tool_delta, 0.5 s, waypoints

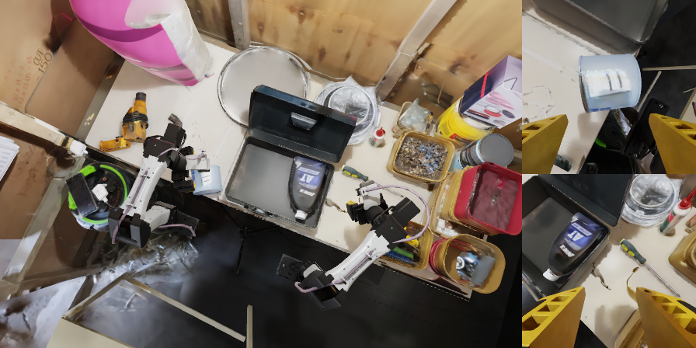R 329 1187 128, -21 81 55, 94 0 35, 57. L -242 1265 235, 33 93 -14, 8 -18 -98, 93. Camera 1419, 0 98 18, 100 0 0

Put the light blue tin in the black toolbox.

R500500500500500500501 L500497534497500498501
